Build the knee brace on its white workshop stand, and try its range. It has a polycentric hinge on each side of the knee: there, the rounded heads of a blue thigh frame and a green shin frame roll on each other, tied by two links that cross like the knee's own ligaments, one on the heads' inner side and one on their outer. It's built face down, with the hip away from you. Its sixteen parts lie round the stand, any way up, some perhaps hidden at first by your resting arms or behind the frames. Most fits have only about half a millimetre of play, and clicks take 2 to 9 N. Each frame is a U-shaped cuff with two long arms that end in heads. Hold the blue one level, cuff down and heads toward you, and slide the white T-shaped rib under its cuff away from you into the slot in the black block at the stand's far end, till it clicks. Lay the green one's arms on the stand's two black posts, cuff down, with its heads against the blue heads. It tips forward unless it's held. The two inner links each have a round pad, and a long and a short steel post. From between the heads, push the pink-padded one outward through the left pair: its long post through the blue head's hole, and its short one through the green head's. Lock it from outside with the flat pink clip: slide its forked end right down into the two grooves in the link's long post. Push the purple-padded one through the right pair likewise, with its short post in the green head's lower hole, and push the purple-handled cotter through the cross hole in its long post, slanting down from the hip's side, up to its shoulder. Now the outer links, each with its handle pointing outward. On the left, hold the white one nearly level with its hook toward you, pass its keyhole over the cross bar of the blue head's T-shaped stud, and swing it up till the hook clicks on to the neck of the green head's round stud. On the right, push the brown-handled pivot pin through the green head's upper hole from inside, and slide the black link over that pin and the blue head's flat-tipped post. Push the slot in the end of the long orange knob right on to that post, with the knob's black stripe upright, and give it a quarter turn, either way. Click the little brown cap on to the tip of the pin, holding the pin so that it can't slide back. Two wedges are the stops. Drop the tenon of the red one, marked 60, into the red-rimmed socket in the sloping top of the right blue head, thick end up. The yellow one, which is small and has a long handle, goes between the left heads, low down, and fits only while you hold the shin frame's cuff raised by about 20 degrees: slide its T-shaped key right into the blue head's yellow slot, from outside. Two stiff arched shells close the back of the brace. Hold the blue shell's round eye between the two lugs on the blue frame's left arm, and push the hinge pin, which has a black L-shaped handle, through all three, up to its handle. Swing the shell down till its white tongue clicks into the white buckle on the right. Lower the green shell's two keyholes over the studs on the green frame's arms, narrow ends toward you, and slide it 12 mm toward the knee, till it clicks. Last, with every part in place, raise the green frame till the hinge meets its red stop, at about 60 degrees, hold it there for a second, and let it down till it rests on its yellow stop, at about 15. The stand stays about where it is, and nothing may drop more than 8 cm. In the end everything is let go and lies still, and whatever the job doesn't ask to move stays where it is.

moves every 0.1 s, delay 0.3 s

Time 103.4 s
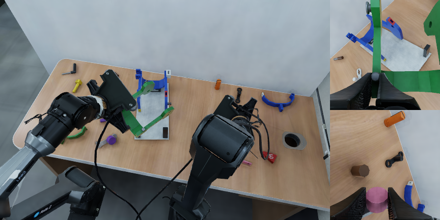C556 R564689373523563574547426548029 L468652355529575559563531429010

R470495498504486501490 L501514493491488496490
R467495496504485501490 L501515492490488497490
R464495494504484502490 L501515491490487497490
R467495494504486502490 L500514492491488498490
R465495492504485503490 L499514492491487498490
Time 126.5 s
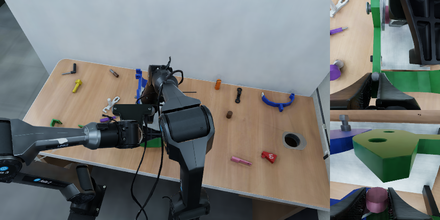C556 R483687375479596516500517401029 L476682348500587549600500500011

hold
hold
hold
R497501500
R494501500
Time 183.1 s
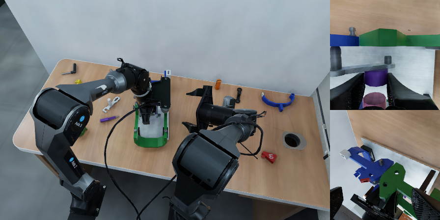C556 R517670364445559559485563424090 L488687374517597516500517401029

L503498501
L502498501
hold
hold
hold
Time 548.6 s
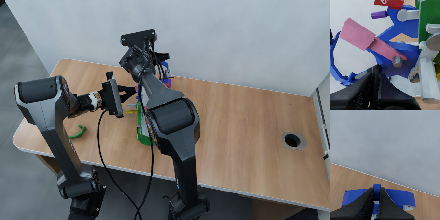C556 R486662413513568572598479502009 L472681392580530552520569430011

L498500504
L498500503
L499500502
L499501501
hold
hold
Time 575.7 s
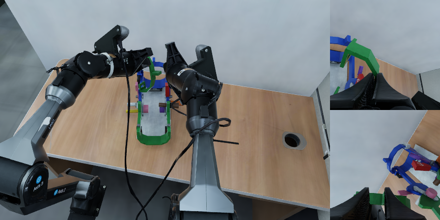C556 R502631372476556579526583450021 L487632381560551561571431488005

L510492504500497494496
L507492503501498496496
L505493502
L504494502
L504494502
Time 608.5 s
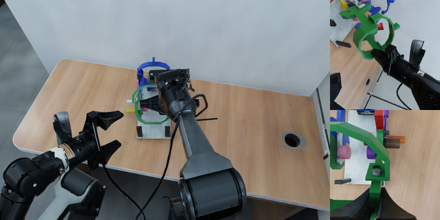C556 R502662357500594534600499502010 L469639328565535567513407535090

R501497504
R500498501
hold
hold
hold
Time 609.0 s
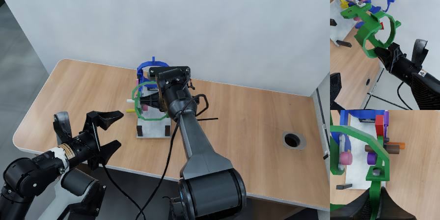C556 R502660359499592538600500502010 L469639328565535567513407535090

R501496504
R502493508
R502493507
R502497504
hold
hold
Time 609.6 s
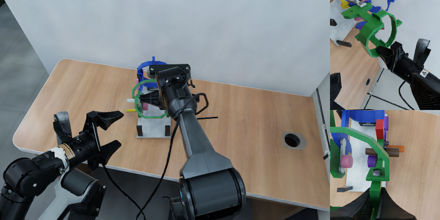C556 R502659361500592540600500502010 L469639328565535567513407535090

hold
hold
hold
hold
R500501499
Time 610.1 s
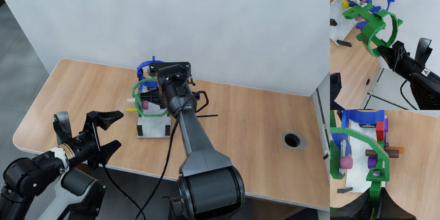C556 R503658361500592540600499502010 L469639328565535567513407535090

R500501498
R500501498
R501501500499500501500
R502501501499499501500
R502501501
hold
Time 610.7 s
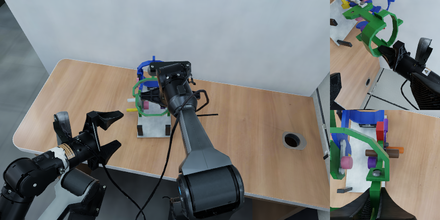C556 R503658362500592539600499502010 L469639328565535567513407535090

hold
hold
hold
hold
hold
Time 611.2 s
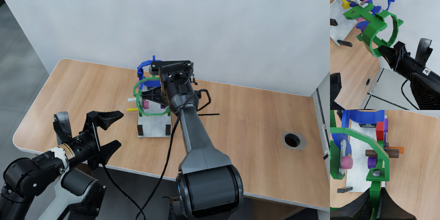C556 R503658362499592539600500503010 L469639328565535567513407535090

hold
hold
hold
hold
hold
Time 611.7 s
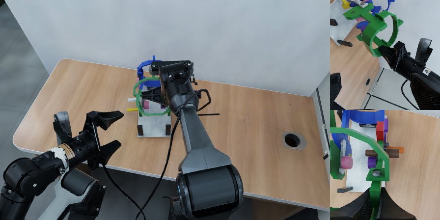C556 R503658362499592539600500503010 L469639328565535567513407535090

hold
hold
hold
hold
hold
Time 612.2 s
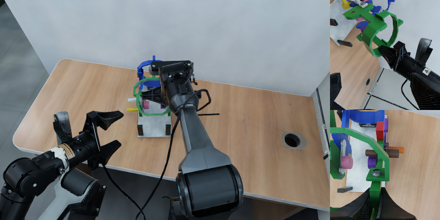C556 R503658362499592539600500503010 L469639328565535567513407535090

R500501500
R501502500
R501502499
R500503498500499500500
R500503498
R500503498
R500504497501499500500
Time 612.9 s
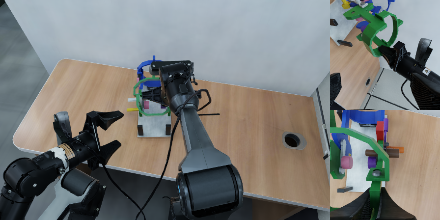C556 R504658362499592539600500503010 L469639328565535567513407535090

R500504497
R500504497502499500500
R499503497
R499504496502500500500
R499504495503500500500
R499508492505500500500
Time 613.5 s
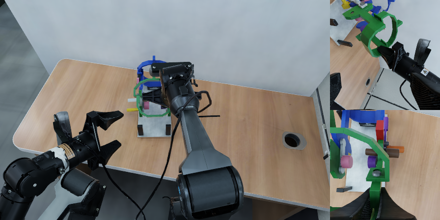C556 R504659362498592539600500503010 L469639328565535567513407535090

R500511489507499500500
R499514487507499500500
R499516486507499500500
R499518485506499499500
R499520484506499499500
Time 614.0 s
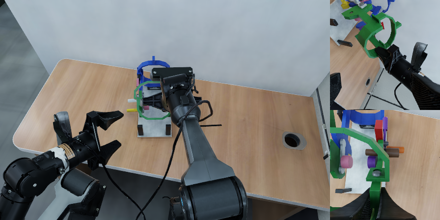C556 R504661360498589546600501503010 L469639328565535567513407535090

R499523484505499499500
R499525483504500499500
R499524484504500500500
R500522486505500500500
R500521488506499500500
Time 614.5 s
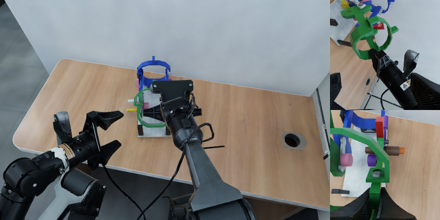C556 R504666357497582557600501503010 L469639328565535567513407535090

R499520489507499500500
R499520490506499500500
R499517491506499500500
R499514492505499500500
R499511493504500500500
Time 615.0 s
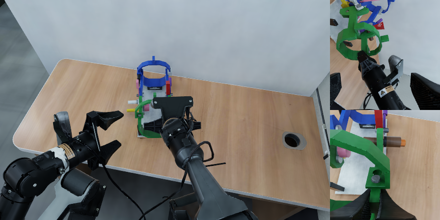C556 R504674353497577564600501503010 L469639328565535567513407535090

R499509494
R500509494502500499500
R500509494502499499500
R500509494502499500500
R500509494502500499500
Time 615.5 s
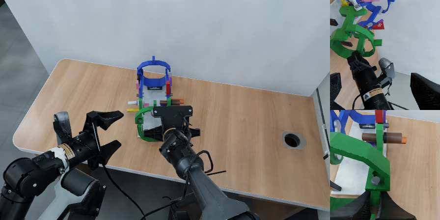C556 R504678352497572569600501503010 L469639328565535567513407535090

R501507495
R502505495
R502504495
R501504495
R501503496
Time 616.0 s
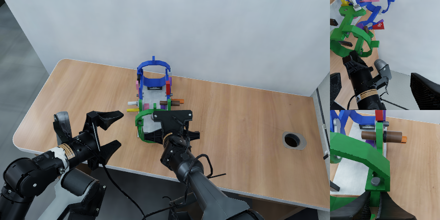C556 R504680352497570572600501503010 L469639328565535567513407535090

R502503496
R502503496
R502503496
R502503496
R502503497
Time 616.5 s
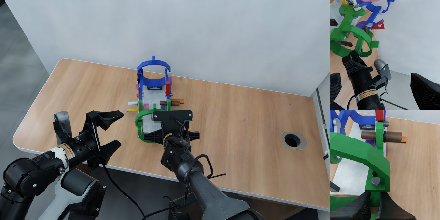C556 R504680352497569572600501503010 L469639328565535567513407535090

R502503497
R502503498
R502502498
R502502499
R501502499
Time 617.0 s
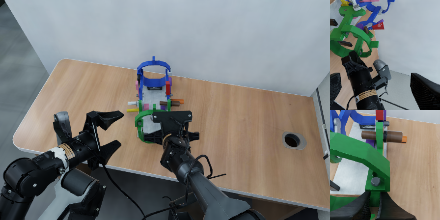C556 R504680351497569572600500503010 L469639328565535567513407535090

R501502499
R501502499
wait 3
R501501499499500500514
R501501499499500500512
R499498502501499500507
R498493505
R497492506
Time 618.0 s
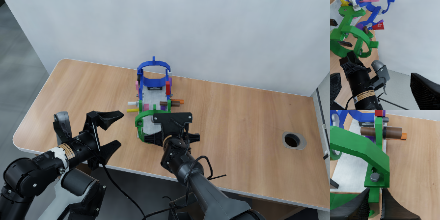C556 R505683349498572570600500502022 L469639328565535567513407535090

R497493505
R497494505
R498495504
R499497502
R499498501
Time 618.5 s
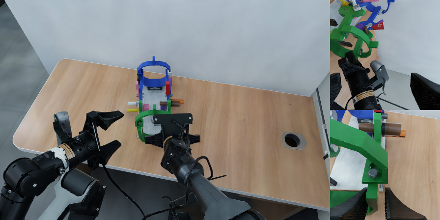C556 R504682350498571570600499503022 L469639328565535567513407535090

hold
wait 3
R500498497
R499496494500501500500
R500495491
R502495490
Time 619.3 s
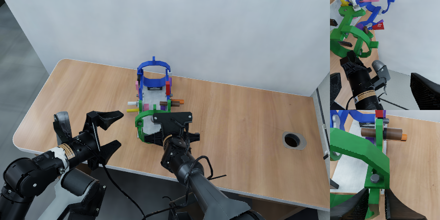C556 R504681351497570572600500503022 L469639328565535567513407535090

R503496490
R502496489
R502496489
R502495490
R502495489
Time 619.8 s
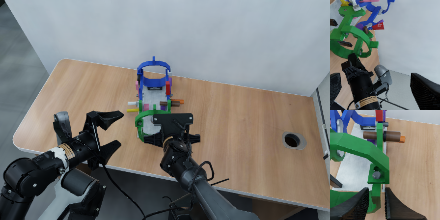C556 R504678348498569573600501503022 L469639328565535567513407535090

R502494489
R503493490498501500500
R504491493498503500500
R506489497498505501500
R507487499499506502500
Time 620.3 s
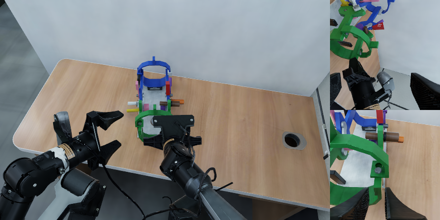C556 R504674345498569573600501502022 L469639328565535567513407535090

R507486500499507503500
R508486501499507503500
R509487501498508503500
R509487501498507504500
R511485501498510506500
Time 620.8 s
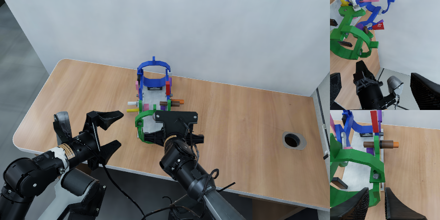C556 R505668345500568573600504497022 L469639328565535567513407535090

R514483502499512507500
R518488504500516510500
R521494505501519511500
R522499506501520512500
R521498508503520514500
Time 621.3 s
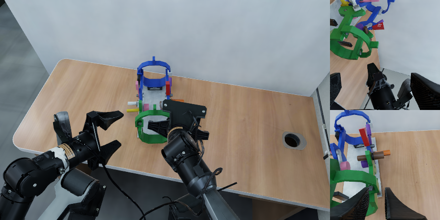C556 R510660346504567574598512483022 L469639328565535567513407535090

R520497508504519513500
R517498507504516511500
R514500506503514510500
R508501504501508506500
R506501504501506505500
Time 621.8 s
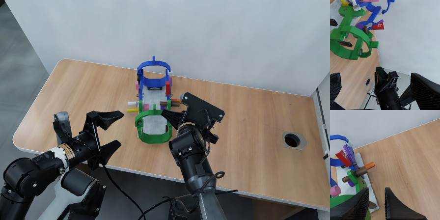C556 R519658348514565575587528459022 L469639328565535567513407535090

R506502503501506505500
R507502504501507505500
R507502504501507505500
R508502503501507505500
R508501503501506504500
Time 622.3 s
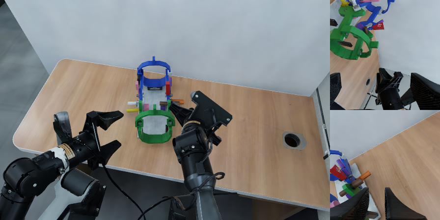C556 R524657350519563575578537449022 L469639328565535567513407535090

R504502503500504503500
R501503503500502503500
R499503502
R499503502
R499503501
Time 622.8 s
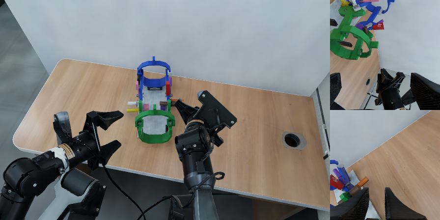C556 R526657350522563575572541444022 L469639328565535567513407535090

R499503501
R499503501
R499502501
hold
hold
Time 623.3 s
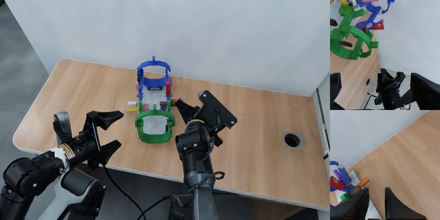C556 R526657350521563575571542444022 L469639328565535567513407535090

hold
hold
hold
hold
hold
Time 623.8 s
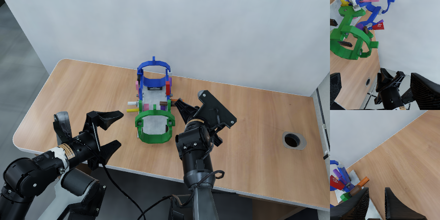C556 R526657351521563574571542444022 L469639328565535567513407535090

hold
hold
hold
hold
hold
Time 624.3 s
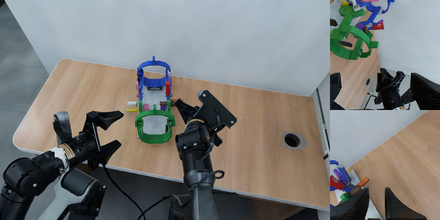C556 R526657351521563574571542444022 L469639328565535567513407535090

hold
hold
hold
hold
hold
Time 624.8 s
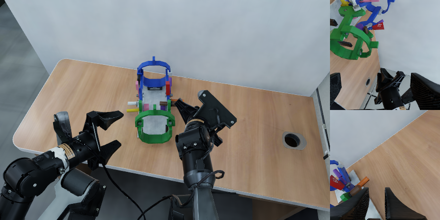C556 R526657351521563574571542444022 L469639328565535567513407535090

done
